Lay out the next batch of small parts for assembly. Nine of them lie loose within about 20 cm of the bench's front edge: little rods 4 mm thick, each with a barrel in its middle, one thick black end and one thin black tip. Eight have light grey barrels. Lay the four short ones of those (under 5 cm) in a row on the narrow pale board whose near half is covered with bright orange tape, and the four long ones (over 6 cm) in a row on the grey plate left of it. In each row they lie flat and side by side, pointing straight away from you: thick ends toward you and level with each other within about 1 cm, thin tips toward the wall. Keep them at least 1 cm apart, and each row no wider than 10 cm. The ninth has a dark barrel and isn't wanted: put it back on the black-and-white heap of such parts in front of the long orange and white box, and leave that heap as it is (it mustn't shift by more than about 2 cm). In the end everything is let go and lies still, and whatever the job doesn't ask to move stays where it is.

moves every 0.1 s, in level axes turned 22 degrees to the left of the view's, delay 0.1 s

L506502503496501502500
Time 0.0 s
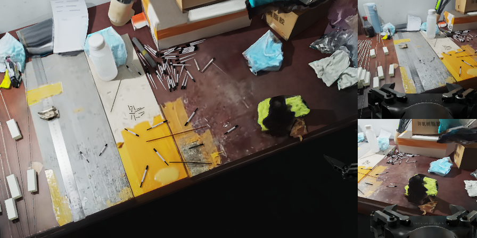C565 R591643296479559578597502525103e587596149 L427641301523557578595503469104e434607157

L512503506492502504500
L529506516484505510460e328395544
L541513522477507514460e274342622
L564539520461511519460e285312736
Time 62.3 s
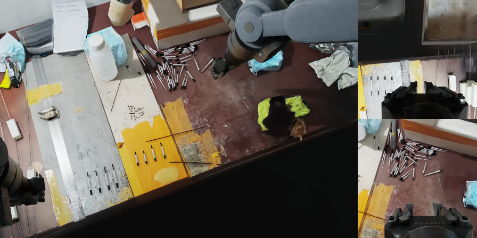C565 R550648366495597524598500520039e600521291 L423646328500600500401500512015e398507269

hold
hold
hold
hold
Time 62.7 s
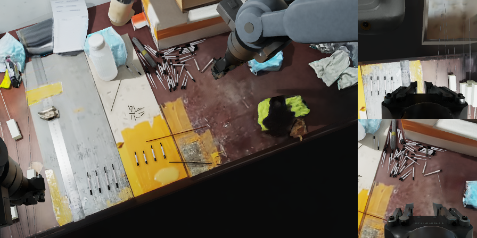C565 R550648365495597524598500520039e599521291 L423646328500600500401500512015e398507269

hold
hold
hold
hold
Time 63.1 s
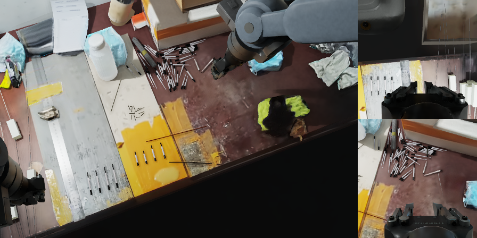C565 R549648365495597524598500520039e599521291 L423646328500600500401500512015e398507269

hold
hold
hold
hold
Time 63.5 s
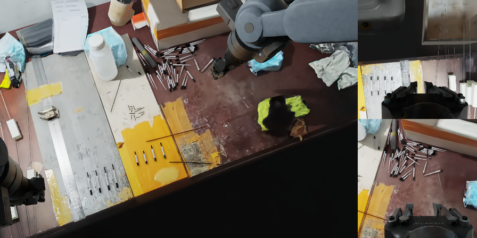C565 R549648365495597524598500520039e599521291 L423646328500600500401500512015e398507269

done
